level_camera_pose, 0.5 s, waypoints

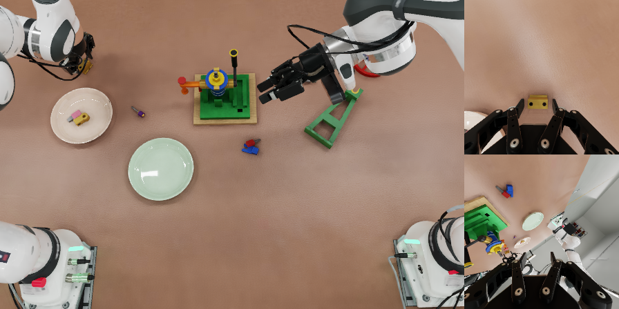R 60 757 420, -86 41 -31, 2 -57 -82, 60. L -526 1017 681, -17 98 9, 48 0 88, 67. Camera 1039, -2 94 33, 100 2 0
R515689355414541469502443418060 L368754420483598509548500588067

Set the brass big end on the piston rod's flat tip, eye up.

L371736418484599505555505584067
